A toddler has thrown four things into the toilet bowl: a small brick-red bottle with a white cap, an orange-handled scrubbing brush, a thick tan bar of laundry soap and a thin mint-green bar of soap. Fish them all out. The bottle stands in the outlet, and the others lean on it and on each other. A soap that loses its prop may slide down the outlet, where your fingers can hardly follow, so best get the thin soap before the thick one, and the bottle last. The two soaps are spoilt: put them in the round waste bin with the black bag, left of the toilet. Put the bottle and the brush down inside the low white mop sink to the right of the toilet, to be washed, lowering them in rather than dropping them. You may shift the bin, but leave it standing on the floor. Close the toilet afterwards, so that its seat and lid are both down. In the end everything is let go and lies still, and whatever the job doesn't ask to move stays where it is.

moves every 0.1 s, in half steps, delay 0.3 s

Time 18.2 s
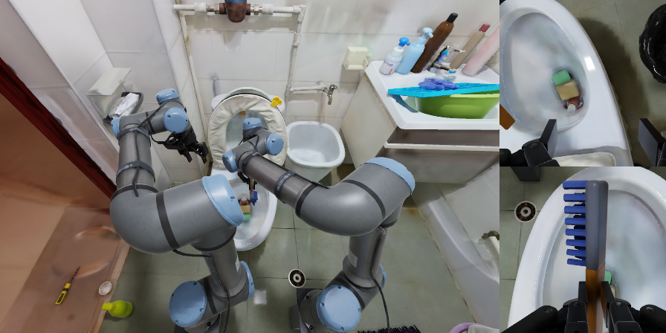C552 R505712380502593464400501497015 L444685397520596483407525527073

R650470533
R648470531
R647468537
R645470543502500498490
R639472560506502499490
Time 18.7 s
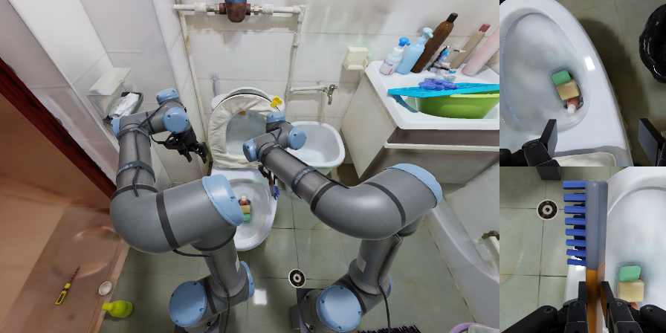C552 R531706385502593464400501497015 L444685397520596483407525527073

R635478570508504499490
R625482589512506499490
R618484598514506499490
R603490615520508498490
R594492622522508498490
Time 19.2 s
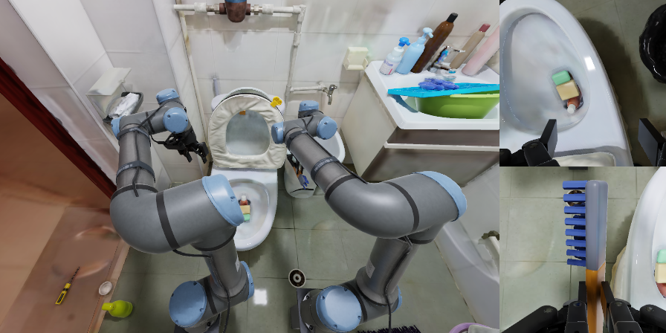C552 R563700398502595468400502499015 L444685397520596483407525527073

R577498635524510498490
R568498640526510498490
R560502646528512498490
R560502646528512496490
R558504645526512498490 L521520492498498502500
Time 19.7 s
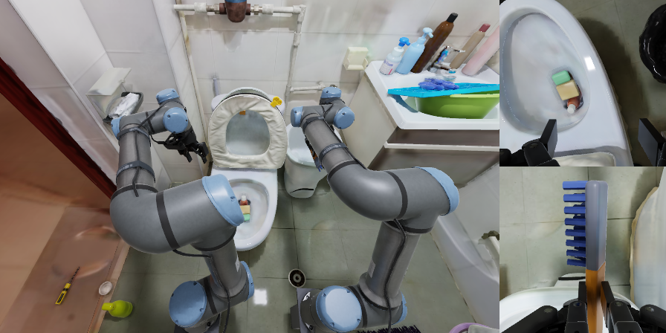C552 R584698425502599484400503506015 L444685397520596483407525527073

R558504645526512498490 L543540486496494504500
R558516643526512498490 L576568474492490505500
R556530641526512496490 L591578472491488507500
R550568623522510498490 L601590469489488507500
R545594606516508499490 L601590469489488509500
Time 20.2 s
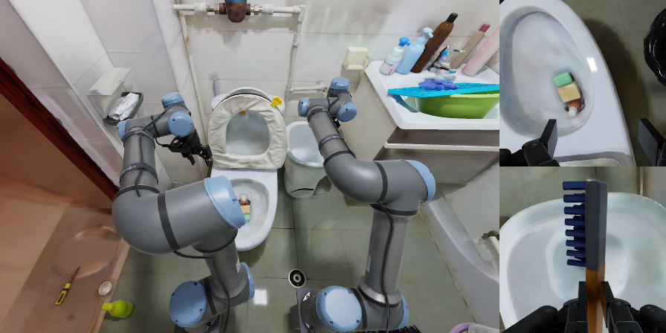C552 R597698458503600506401502516015 L449690395520596481406524524073

R532628571508504501490 L599594470489488507500
R522640548 L597598470489488507500
R510654519 L589608473489488507500
R509658511496502500490 L582614477489488507500
R506660503 L568622484489488507500
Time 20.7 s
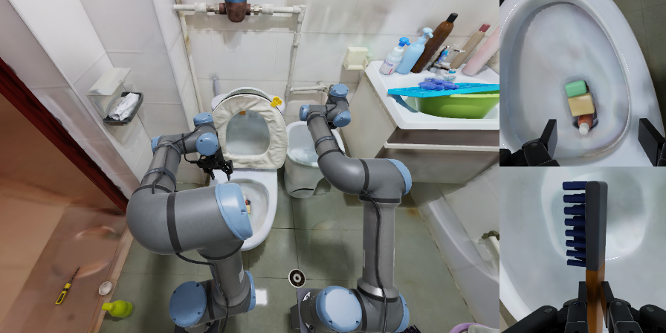C552 R606716482504598519402500522015 L471710389516596475403520513073

R506658504494502501490 L559626487489490507500
R506656503492500501490 L545632492491490507500
R506658503488500503490 L537636495492490505500
R504634500488500503490 L522640500492490505500
R504612500488500503490 L518640502492490505500
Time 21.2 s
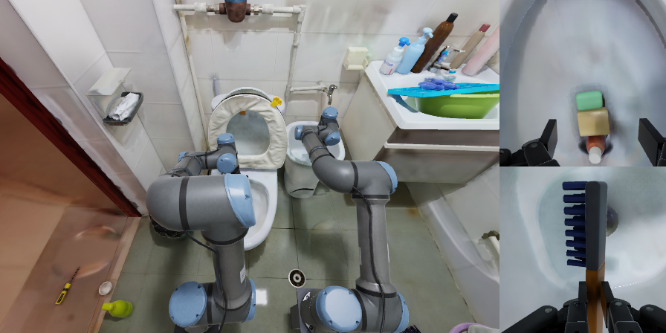C552 R607751484504598517403500522015 L487737385513594469401515502073

R502572498492500501490 L514638503492492505500
R504552500 L514636505494492505500
R502536498 L512612505494494503500
R502536500 L508590503496494504500
R502522498 L504544502
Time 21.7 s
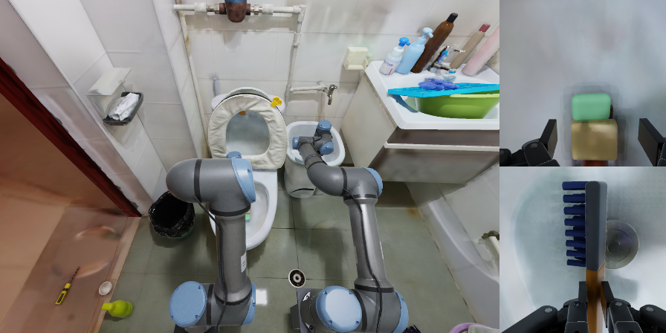C552 R607776485502600509403500522015 L492768385512593464401510494073

R502512498 L502520502
R502504500
hold
hold
R502504498
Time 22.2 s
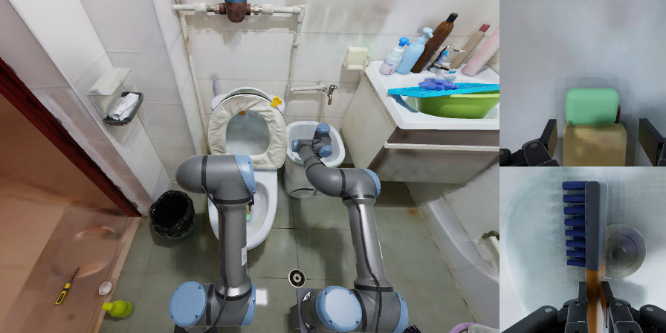C552 R607781485502600509403500522015 L493783386511592462401508491073

R502504498
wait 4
R502500500500500500530 L505520490500504498500
R502500500500500500530 L510540483500506498500
R500500500500500500530 L512552479500506498500
R500500500500500500519 L510548481
R500500500500500500506 L505534484
L503522488
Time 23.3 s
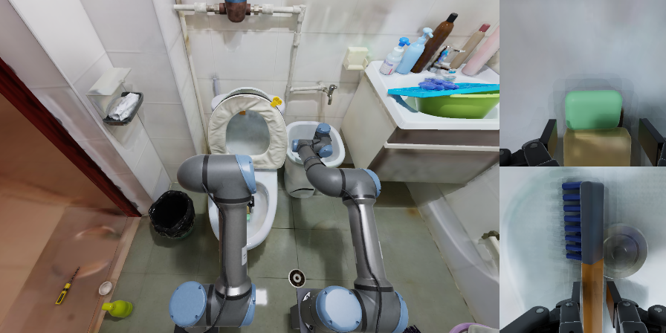C552 R608781485502600509403500522032 L494787384511592462401509493073

L503514492
L503514492
L503510494500500500460
L502506496500500500460
L500502498500500500460
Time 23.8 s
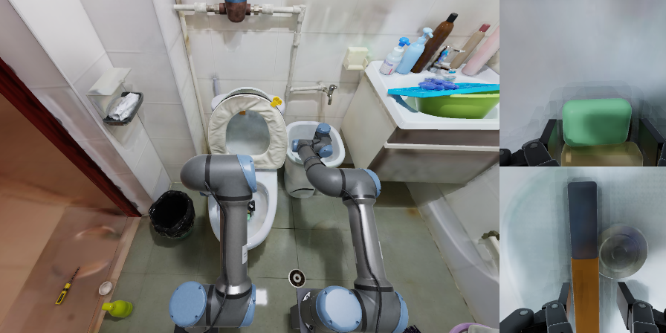C552 R608781485502600509403500522044 L495793382511592462401509494073

L500502498500500498460
L500502498500500498460
L500502498500500500460
hold
hold
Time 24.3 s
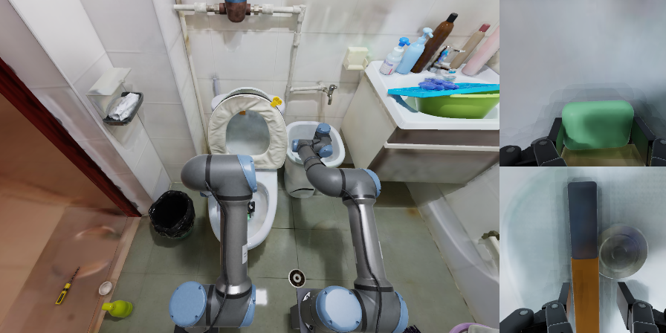C552 R608781485502600509403500522044 L495794382511592462401510494063

hold
R500472500 L500486498
R500446500 L500472498
R496406496504500498500 L498440498
R495388494510500499500 L496420500
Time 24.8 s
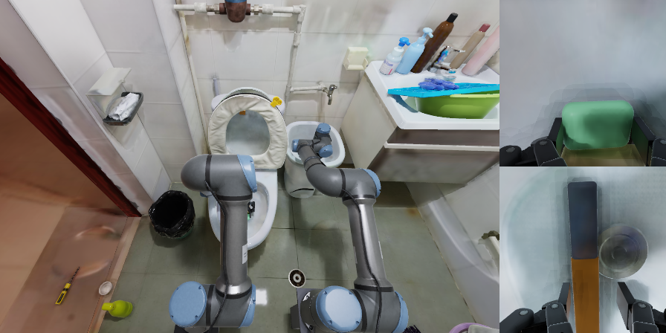C552 R608781485502600509403500522044 L495794381511592462401509494063

R491366487514500497500 L488392499
R487358487512500497500 L482380498504500500490
R485352483508500497500 L472362498506498503490
R483352483 L468356497508498505490
R484354479 L464348497509498507490
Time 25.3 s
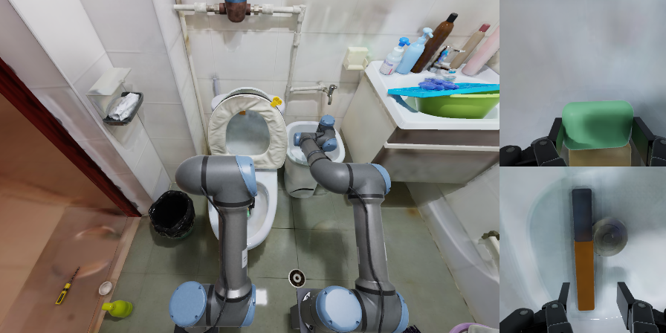C552 R607759483503599514403500523044 L494778381511592462401509494063

R482354480504500500500 L466350495509498507490
R482356478 L466350495509498507490
R482356478 L464352495509498507490
R485382483 L470376497508500505490
R487402489 L476400498506500504490
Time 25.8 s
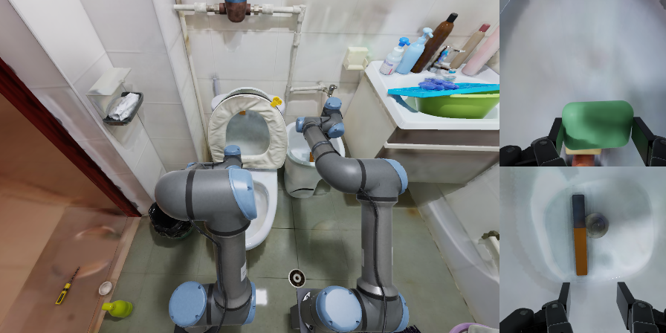C552 R604727478504598517403500523044 L487745380507594468400506493063

R492448495 L488448499
R496472498 L494476501
R498494502
R498496502
R498494500
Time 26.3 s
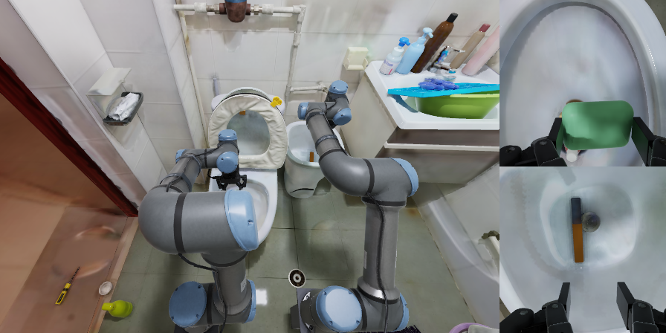C552 R601706475504598518403500523044 L482723379504596472400502493063

R498496500
R498496500
R498496502
R498496500
R500496500
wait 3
R494480477 L470506501500494500490
R488462455 L438512503500488502490
R477442420 L393522505500480502490
R470434403502498500500 L373526507500478504490
R451444387502494504500 L359532508500476504490
R439458386499490508500 L359532506500476504490
R423476387497488514500 L359532506500474504490
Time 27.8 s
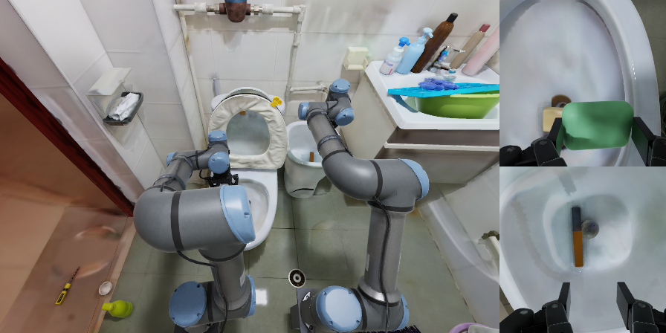C552 R598699466504598518403500523044 L469725381505596473401501485063

R419482387497486514500 L357530506500474504490
R415488388499484514500 L359530508498474504490
R417490389499484514500 L359530510498476504490
R417490391499484516500 L359530510500476504490
R415488390499484516500 L357530510499476506490
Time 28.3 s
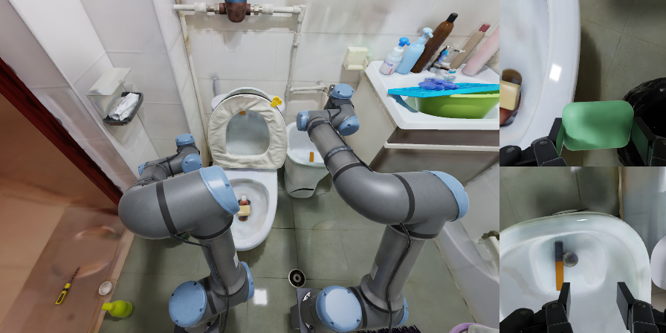C552 R583691440495598517401492515044 L437732383508596474406498465063

R415488388499484514500 L359530508499474506490
R415488388499486514500 L361530508498474504490
R417490391497486514500 L385524506500480502490
R419490393497486514500 L409520506500484502490
R433492412497488512500 L456510502500492502490
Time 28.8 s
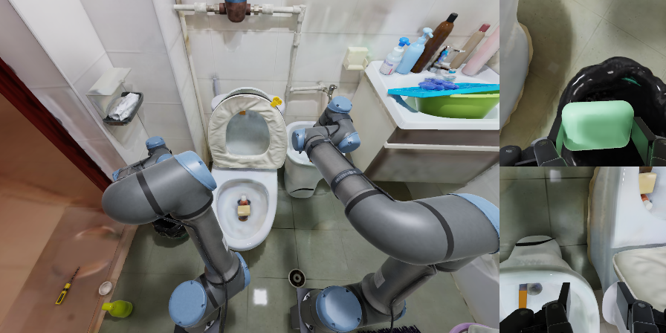C552 R565689414482597515402481502044 L404739385509596475415494447063

R448492429499490510500 L480506500
R473496466499494506500
R487498485
hold
hold
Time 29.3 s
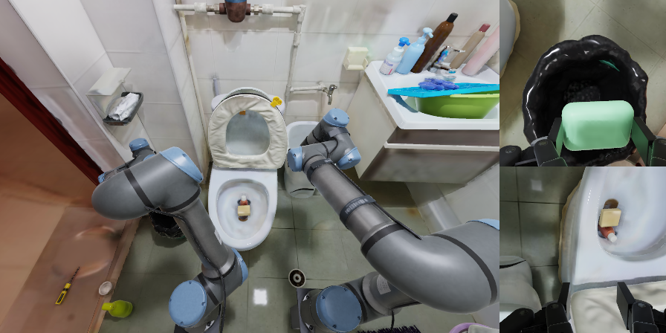C552 R550686394471595511404472494044 L390742386510597476421493439063

hold
L500534498
L498568496
L499614492
L497634490
L497650490
L497652490
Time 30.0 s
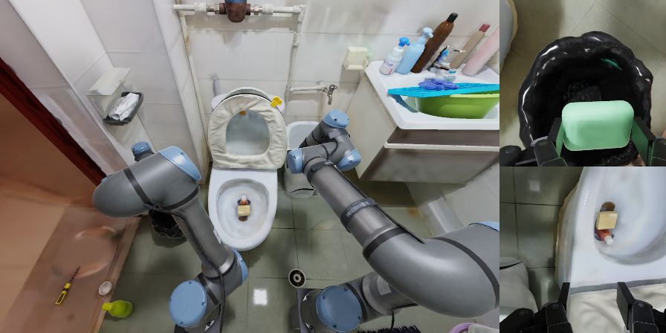C552 R549686393471595511404471493044 L389749386510597476421493440063

L497652490
L499652490
L499650494
L500650496
L498642500
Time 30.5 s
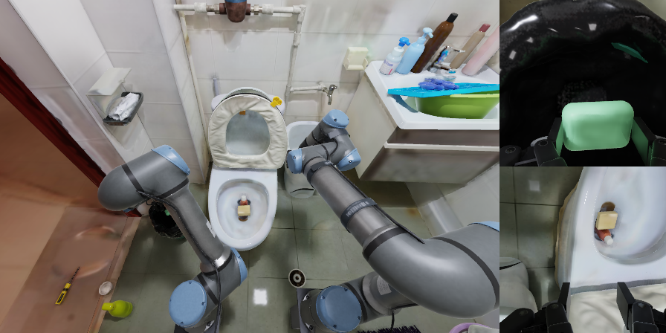C552 R549686393471595511404471493044 L389783384510597476421493440063

L500634500
L500622504
L502620504
L502594504
L502570504
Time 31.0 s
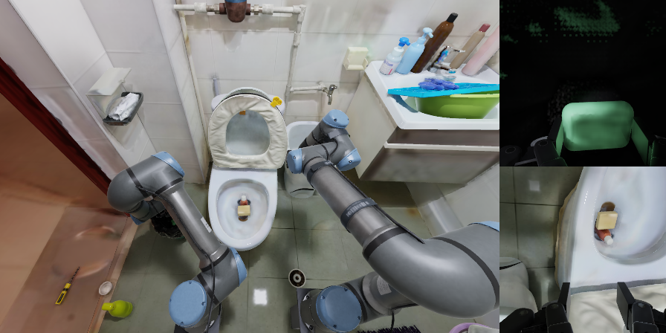C552 R549686393471595510404471493044 L389815383510597476421493440063

L500548504
L500544504
L500526502500500500514
L500510500500500500510
L500500500500500500510
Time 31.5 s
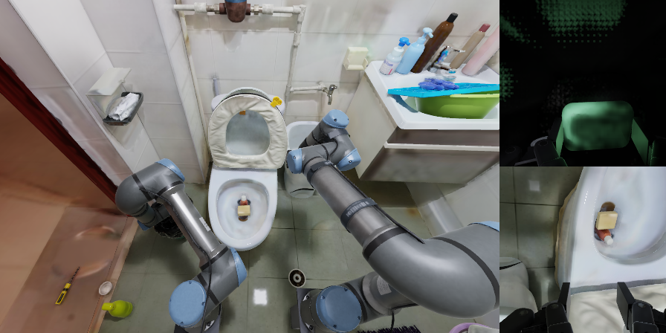C552 R549686393471595510404471493044 L389833384510596476420493440063

L500500500500500500507
hold
hold
hold
L500468500
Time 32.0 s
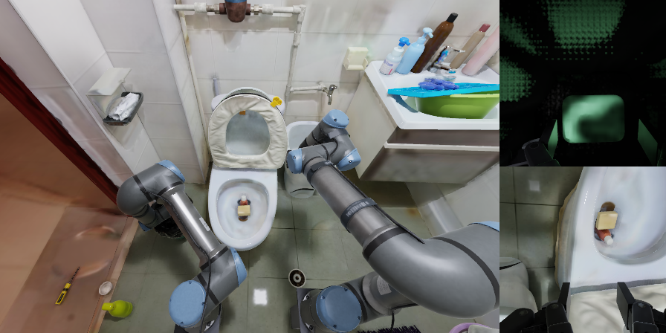C552 R549686393471595510404471493044 L389836384510596476420493440073

L498434498
L498388498
L496366496
L496350498
L496350498
L500350502
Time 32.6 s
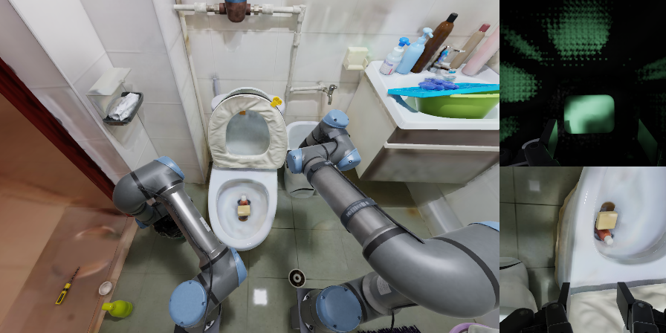C552 R549686393471595510404471493044 L389823383510596476420493440073

L502350502
L501350506
L501350506
L503350508
L505350508
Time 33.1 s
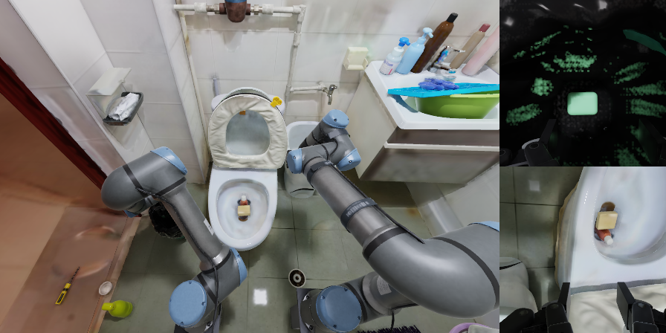C552 R549686393471595511404471493044 L389789383510596476420493440073

L521354510502504500500
L537356511502506500500
L569374512504512498514
L589388512504516498514
L616416510506522499514
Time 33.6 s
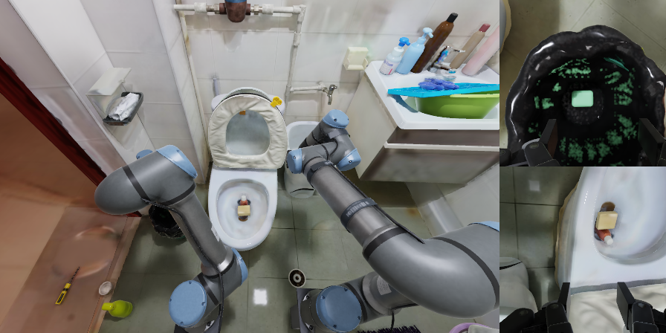C552 R549686393471595511404471493044 L392755385510596476420493441073

L630432509506524499500
L640452508506526499500
L642456508506526497500
L644460508506526497500
L644460508506526497500
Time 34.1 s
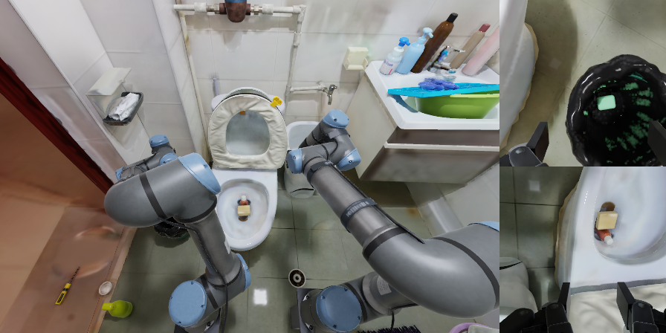C552 R549686393471595511404471493044 L415734387507597478412496453087

L644462508506526499500
L644462508506526499500
L646474508506526499500
L646484510506526497500
L639520514506524497500
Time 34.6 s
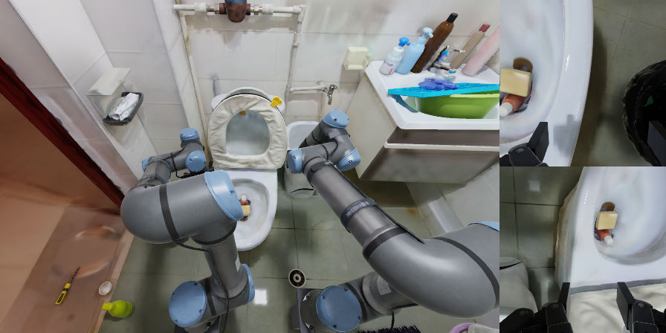C552 R549686393471595510404471493044 L447725389505598481404500473087

L631546515506522499500
L605592513504516498500
L583614513502510498500
L551638510
L537642511
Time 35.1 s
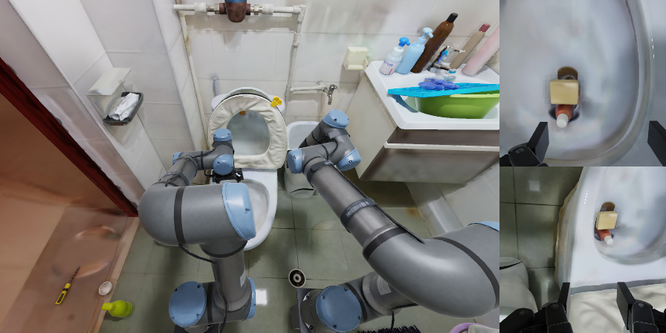C552 R549686393471595510404471493044 L479728392503599485400502492087

L523648508
L523648510
L521646508
L521644508
L519618508
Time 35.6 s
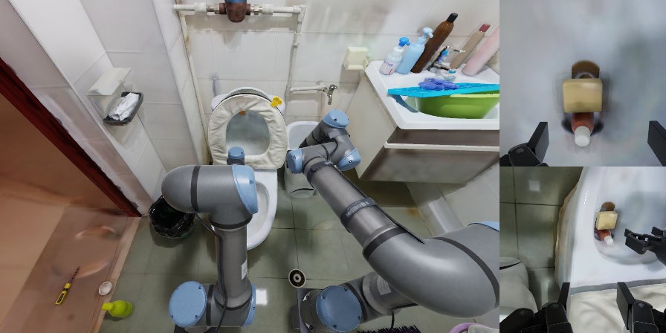C552 R549686393471595511404471493044 L489759395503599486400503495087

L515596507
L508548505
L504520502
hold
hold
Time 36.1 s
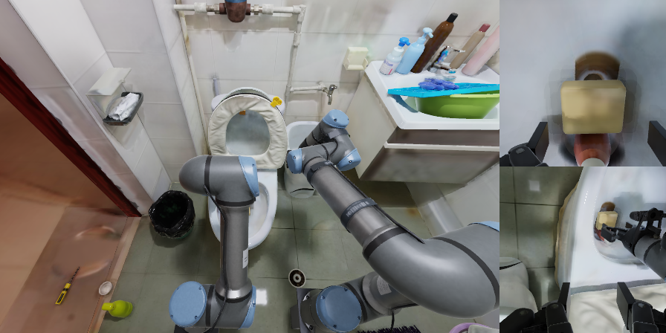C552 R549686393471595511404471493044 L493786396503599486400503495087

L502520498
L502544496
L503556494
L503548494
L502534496
L502526496
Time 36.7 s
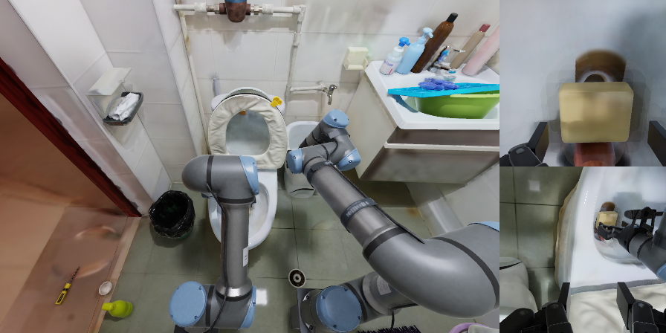C552 R549686393471595511404471493044 L494792396504599486400503495087

L500520498
L500518498
L500512498500502502460
L500506498500502502460
L500502500500500500460
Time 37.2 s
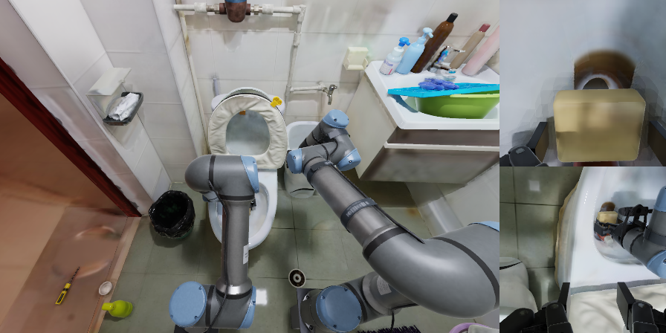C552 R549686393471595511404471493044 L494799395504599486400503495087

L500502500500500500460
L500502500500500500460
L498502500500500500460
hold
hold
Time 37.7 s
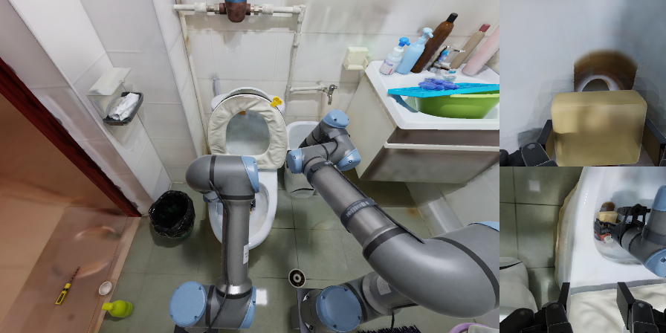C552 R549686393471595511404471493044 L494799395503599486400502495076

hold
L500490498
L500476496
L499452492
L499438490
L495410488
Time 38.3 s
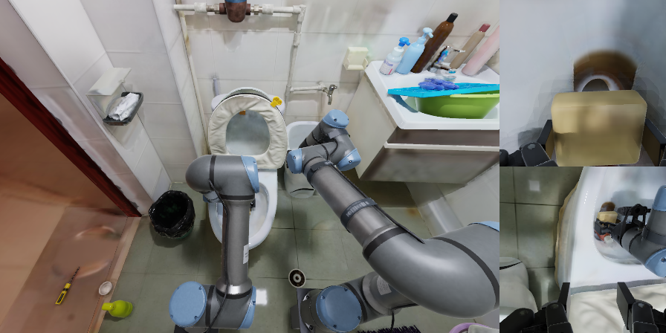C552 R549686393471595511404471493044 L494799395503599486400503495076

L491392485
L483370485
L479362484
L475358486
L475356486
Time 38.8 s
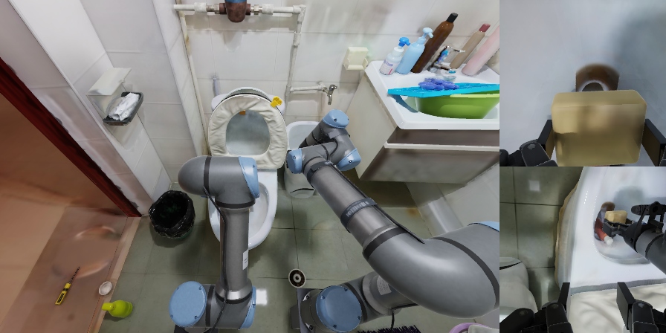C552 R549686393471595511404471493044 L493781392503599486400503495076

L475358486
L477358486
L477360490
L477360490
L481384492
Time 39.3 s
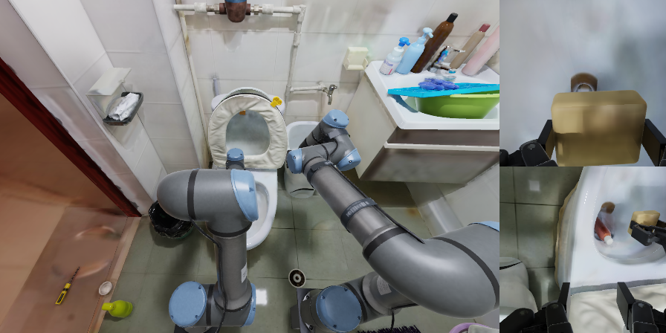C552 R549686393471595511404471493044 L488749388503599485400503495076

L485408493
L492452495
L496478498
hold
hold
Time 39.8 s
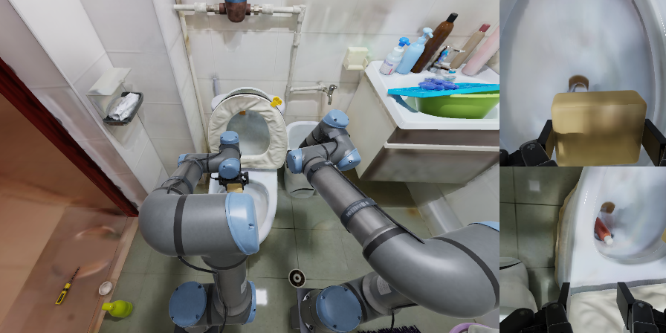C552 R549686393471595511404471493044 L483723386503599486400503495076

R474518500503502494500 L468504501500494502490
R448536502505504490500 L436510501498488502490
R410562500505506484500 L392520499496480502490
R396572501508506483500 L372526497494478501490
R379580502508506481500 L358532498494474501490
R381580502508506481500 L356532498494474501490
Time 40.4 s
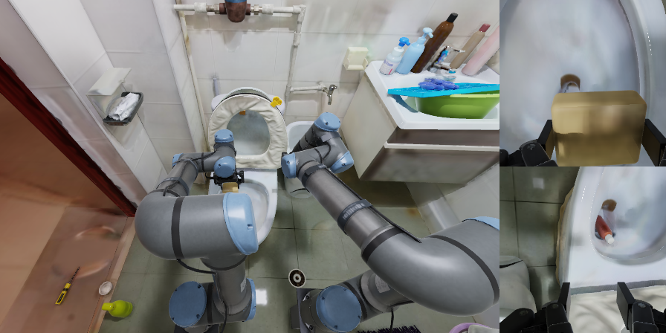C552 R542690394475596513403475494044 L476723386503599485401502490076

R385586504508506481500 L358530498494474501490
R391592505508506483500 L356530498494474503490
R401604510507506485500 L356528500494474503490
R409612512505506486500 L356530500494474501490
R424622520505504488500 L357528500494474501490
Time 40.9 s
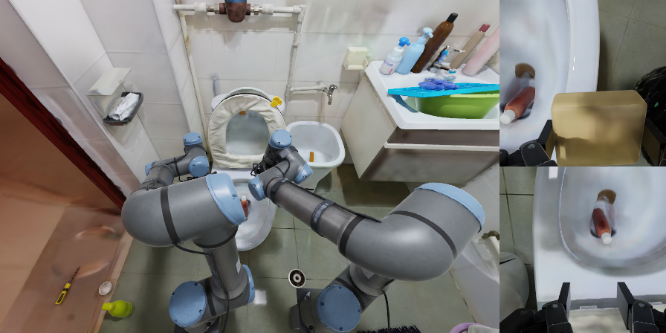C552 R516708394490598520401490497044 L444729386505598481404500470076

R436626523503504490500 L358530498494474501490
R456634526503502494500 L358528498492474501490
R466638527502502496500 L358530498492474501490
R479642530 L384524500494478501490
R483640531 L408520498496482502490
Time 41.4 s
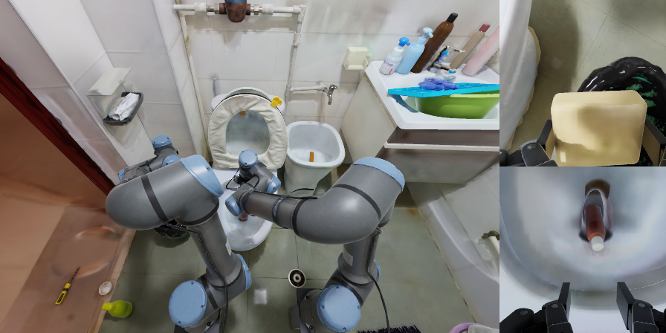C552 R498735398500597524400500501044 L411736386508597478413496452076

R489640533 L454510500498490500490
R491638533 L480506500
R494616528
R494590522
R497546510
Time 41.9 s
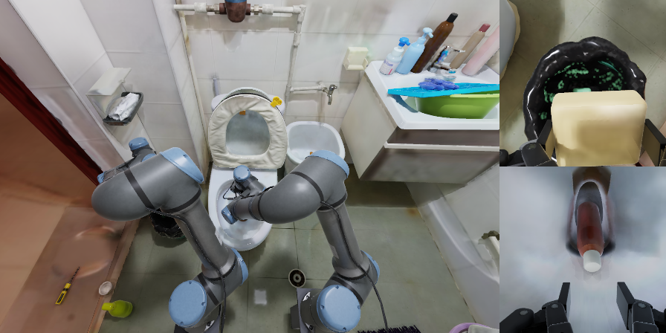C552 R493767405502597525400501501044 L390740386510597476420493440076

R499520506
hold
hold
R501520506500500498500 L498532498
R503540512498498496500 L498566496
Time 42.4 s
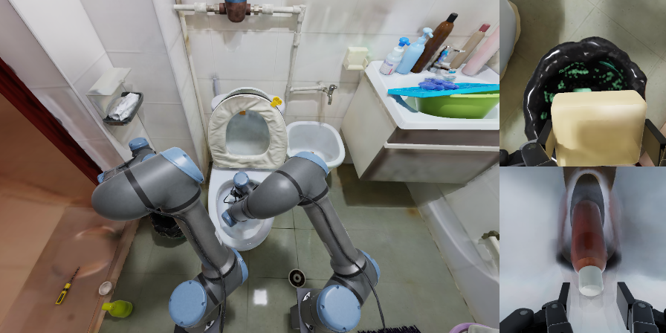C552 R492782408502597525400501501044 L390740386510596476420493440076

R503548514 L497614492
R503542512 L495636492
R501530508 L495652490
R501522506 L495650492
R502514504 L497652490
R502514504 L497650492
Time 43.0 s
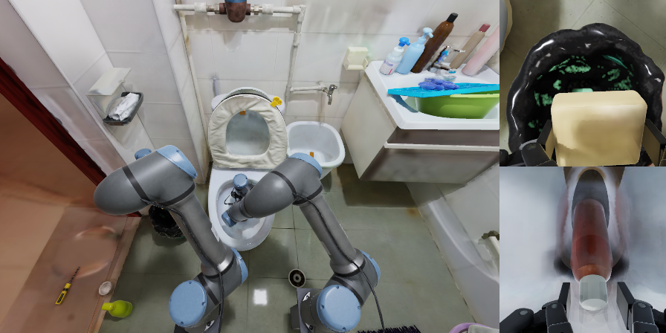C552 R493790410503597524400503500044 L389760385510597476420494440076

R502508504500500500460 L499652490
R500504502500500500460 L499650494
R500500500500500500460 L496640498
R500500500500502500472 L494630499
R500500500500502500473 L494620501
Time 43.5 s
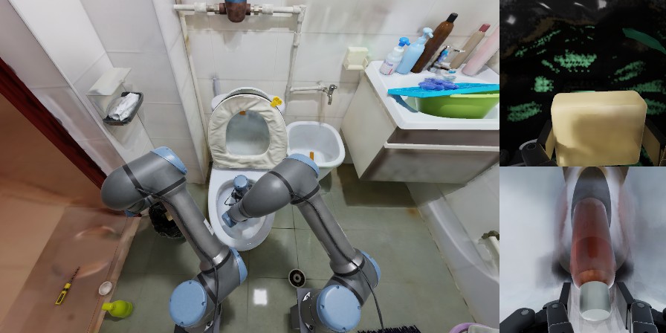C552 R493793411503597524400503500036 L389795383510596476420494440076

R500500500500500500473 L494616503
L494588503
L496562502
L498542502
L498540502
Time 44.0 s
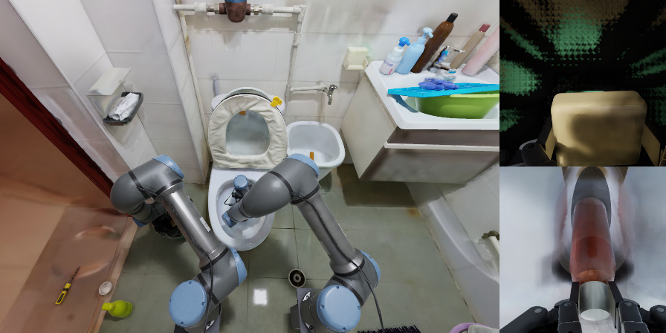C552 R493793411503597524400503501027 L388823384511596476420494440076

L498524500500500502514
L500510500500500502512
L500498500500500500512
L500498500500500500509
hold
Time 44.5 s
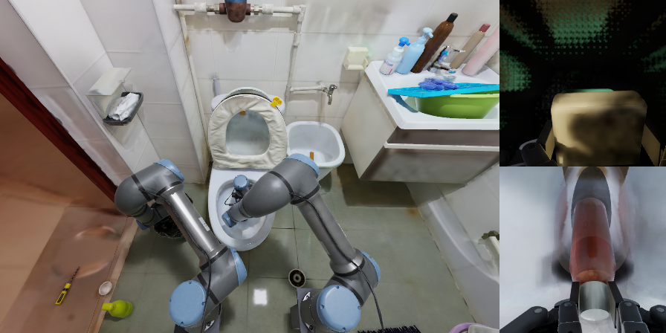C552 R493793411503597524400503501027 L387833384510597476420493440077

hold
hold
hold
hold
hold
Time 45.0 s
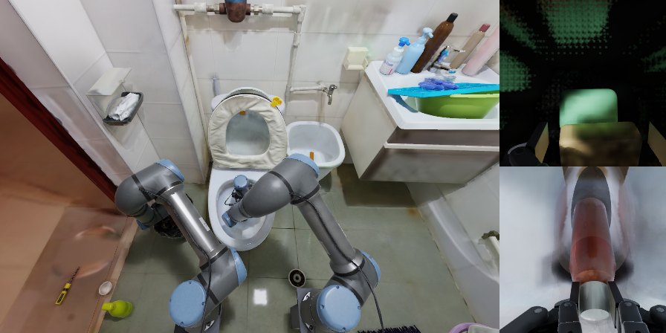C552 R493793411503597524400503501027 L388833384510597476421493440087

R500480498 L500468498
R500462496 L502436496
R501444494 L504390494
R499442494 L505370492
R497424488 L504354494
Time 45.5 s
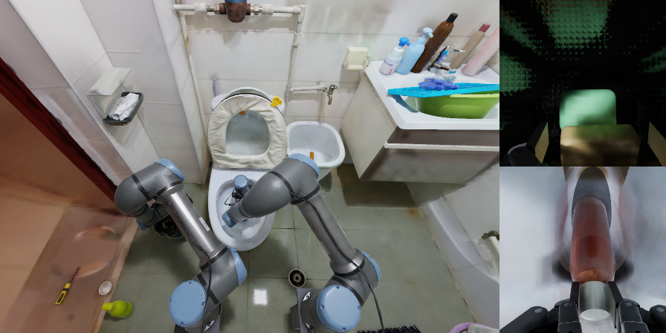C552 R493791411503597524400503500027 L388830384510597476421493440087

R498406482 L504354494
R498380472 L504352498
R499368468 L504354500
R499360466 L504354502
R499360468 L506354503
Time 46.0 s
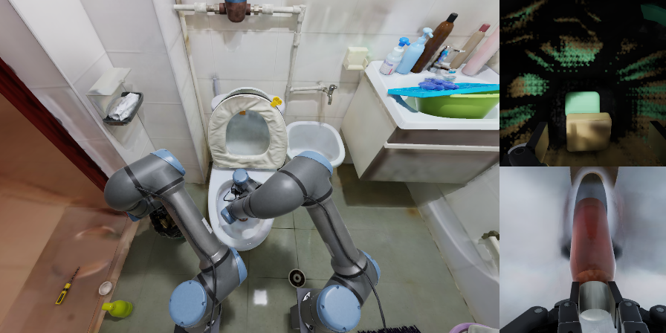C552 R493775408503597524400503500027 L389799383510597476421493440087

R505360470 L506354503
R508358473 L506354503
R516358475 L504356504
R520360478 L504356504
R522358482 L504382504
